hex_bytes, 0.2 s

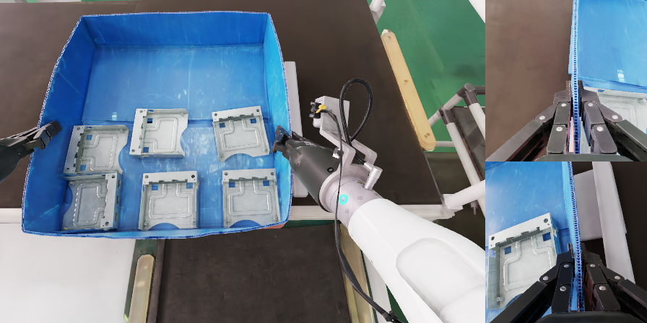R 88 472 318, -22 56 80, 94 34 3, 6. L -395 459 318, 7 55 83, 98 -20 5, 6. Camera 780, 1 89 46, 100 -1 0

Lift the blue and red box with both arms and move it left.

800800800800800800FFF800800800800800800FFF
